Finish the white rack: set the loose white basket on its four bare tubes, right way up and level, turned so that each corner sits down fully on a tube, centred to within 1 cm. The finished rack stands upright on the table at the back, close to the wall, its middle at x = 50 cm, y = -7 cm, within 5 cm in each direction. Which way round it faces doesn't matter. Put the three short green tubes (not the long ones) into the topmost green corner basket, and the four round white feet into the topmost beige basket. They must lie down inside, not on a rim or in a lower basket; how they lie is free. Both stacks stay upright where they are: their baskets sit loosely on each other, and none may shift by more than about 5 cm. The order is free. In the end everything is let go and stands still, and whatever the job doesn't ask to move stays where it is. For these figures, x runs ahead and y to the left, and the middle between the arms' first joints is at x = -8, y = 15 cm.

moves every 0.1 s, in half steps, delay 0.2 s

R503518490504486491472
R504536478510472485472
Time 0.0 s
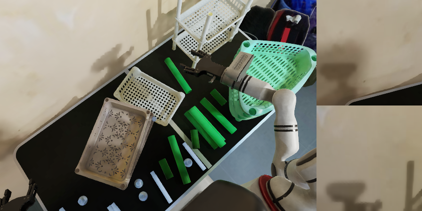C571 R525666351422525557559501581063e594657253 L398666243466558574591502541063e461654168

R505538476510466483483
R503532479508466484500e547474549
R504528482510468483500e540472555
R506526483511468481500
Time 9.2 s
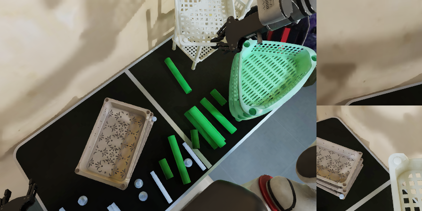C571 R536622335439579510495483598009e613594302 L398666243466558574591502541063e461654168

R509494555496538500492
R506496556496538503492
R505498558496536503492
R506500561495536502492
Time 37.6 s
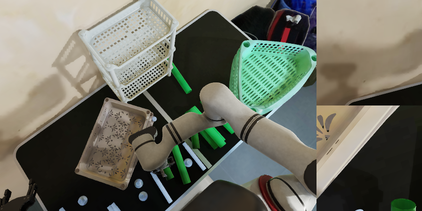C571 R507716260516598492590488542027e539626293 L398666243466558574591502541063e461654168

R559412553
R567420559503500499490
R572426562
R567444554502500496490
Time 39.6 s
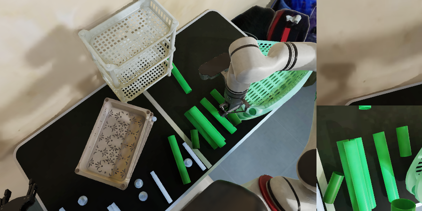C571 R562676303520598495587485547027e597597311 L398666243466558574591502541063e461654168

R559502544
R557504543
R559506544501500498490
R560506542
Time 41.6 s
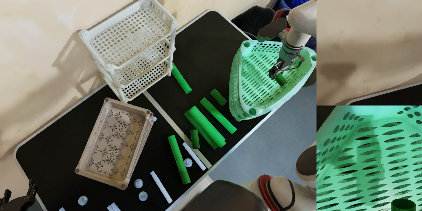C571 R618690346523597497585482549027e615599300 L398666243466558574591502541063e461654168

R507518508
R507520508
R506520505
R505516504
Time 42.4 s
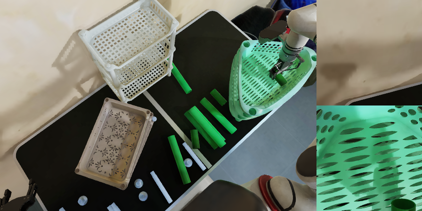C571 R622697349522597496586482549027e612604302 L398666243466558574591502541063e461654168

R502508501500500500520
R500504500500500500520
R500502500500500500516
hold
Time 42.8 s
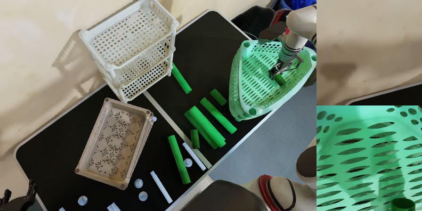C571 R623699350522597497586482549029e611605303 L398666243466558574591502541063e461654168

hold
hold
hold
hold
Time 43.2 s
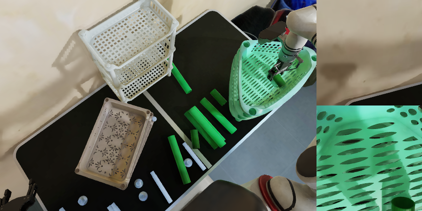C571 R622699350522597497586482549045e612604303 L398666243466558574591502541063e461654168

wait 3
R497454501
R493410501
R484412492502502501491
R471440477502504501491
R462464459500504500494
R457472455502504501500
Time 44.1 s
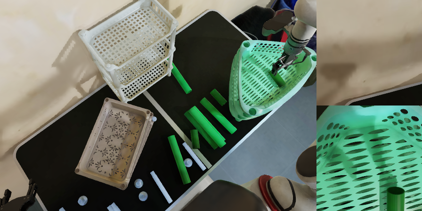C571 R620687350522598497586482548043e613598302 L398666243466558574591502541063e461654168

R457478455
R459482456500504500500
R454486453500506500500
R453488455500504500500
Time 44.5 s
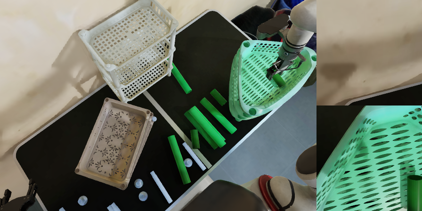C571 R609680340521598497588483545037e618592298 L398666243466558574591502541063e461654168

R453490455502504501500
R449490453502506501500e504504497
R454492453500506500500e500508500
R454496453501504503500
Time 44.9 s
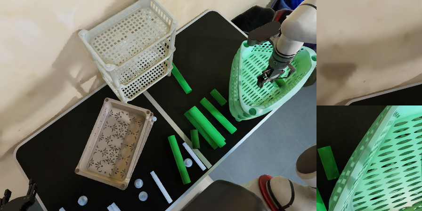C571 R598678331520598498590483540037e619590297 L398666243466558574591502541063e461654168

R445496453501504503500
R449498453502506501500
R447500454501504503500
R447504452501506503500
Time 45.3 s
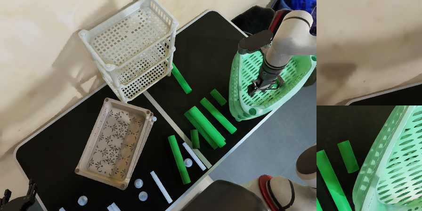C571 R588677322519598498593483534037e618591298 L398666243466558574591502541063e461654168

R447504454501506503500
R447506454501504503500
R445508453502504501500
R447508454502504501500
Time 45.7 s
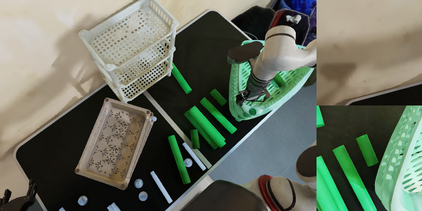C571 R577678312517599499595484528037e613594302 L398666243466558574591502541063e461654168

R445510458501504503500
R445512458501504503500
R445512458501504503500e444540524
R443516461501502503500e437542521
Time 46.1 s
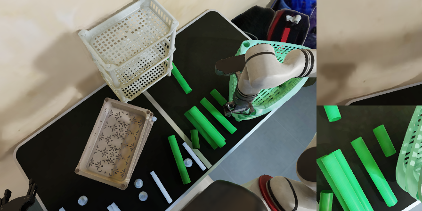C571 R566680303516599499596485521037e605599307 L398666243466558574591502541063e461654168

R440520462502502501500
R441518465504504502500
R445520462
R450526456501502503500
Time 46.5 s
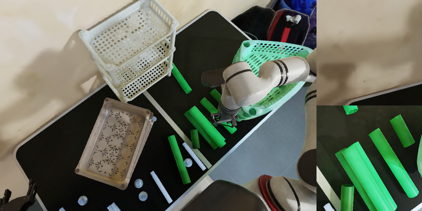C571 R556683296515599499597485517037e594605311 L398666243466558574591502541063e461654168

R453526455
R457530455501502503500
R461534457
R478522472
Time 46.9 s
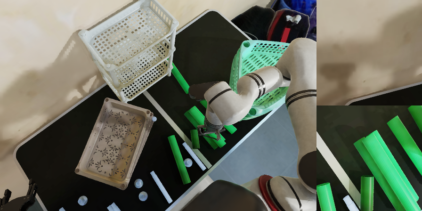C571 R546688288514599500598486513037e580612312 L398666243466558574591502541063e461654168

R481524484500502500500
R482532491
R479532488501502503500
R486522491
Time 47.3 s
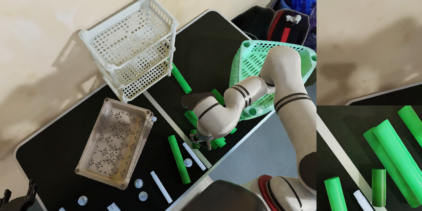C571 R540695282513599501599487511037e572618310 L398666243466558574591502541063e461654168

R495520496
R500520500
R502518501
R500516500500502500500
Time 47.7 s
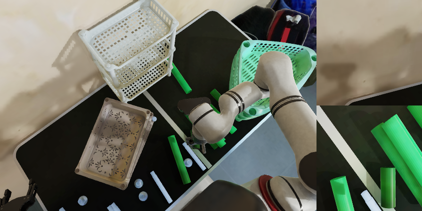C571 R537700281512599501599488510037e570621309 L398666243466558574591502541063e461654168

R499514502
R499514502
R502514501
R503510499500502500500
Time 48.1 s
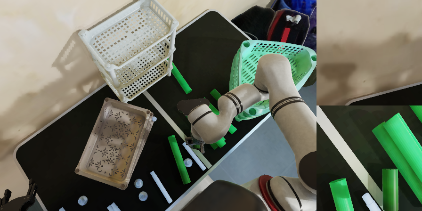C571 R537703281512599502599488509037e571623308 L398666243466558574591502541063e461654168

R503504499
hold
hold
hold
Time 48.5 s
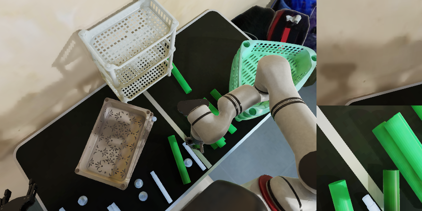C571 R537705282512599502599488509037e572624308 L398666243466558574591502541063e461654168

R501526516
R501550534498502499500
R504552538
R503528521
R505526507
R505534503
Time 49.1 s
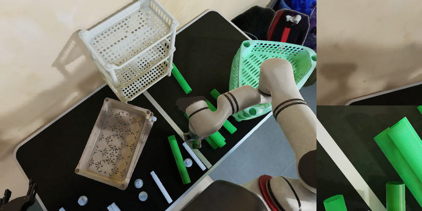C571 R537713287512599501599488508037e575626307 L398666243466558574591502541063e461654168

R504534500
R503526499
R503522499
R503518499
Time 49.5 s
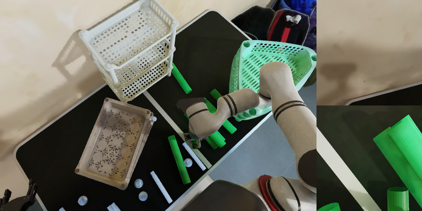C571 R538719288512599501599488508037e576628306 L398666243466558574591502541063e461654168

R502516501
R502514501
R502514501
R501514498
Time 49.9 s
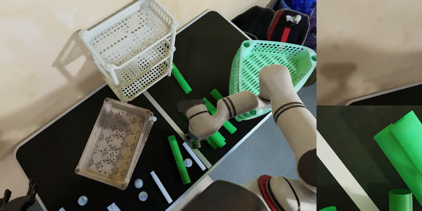C571 R539723288512599501599488508037e577630305 L398666243466558574591502541063e461654168

R501510498
R500504500500500500464
R502500501500500500464
R502500501500500500474
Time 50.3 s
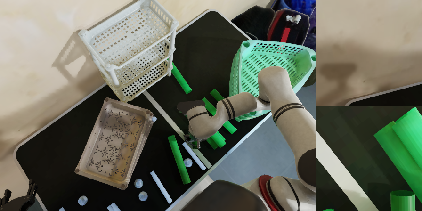C571 R539725287512599501599488508032e577631304 L398666243466558574591502541063e461654168

R502500501500500500474
R502500501500500500474
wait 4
R500470500
R500440500
R511412514
R527396526
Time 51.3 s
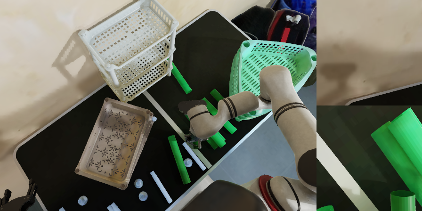C571 R539721287512599500599488507027e578629305 L398666243466558574591502541063e461654168

R544394539504500497490
R550398540e542440518
R559406544502498496490e556440509
R569416546
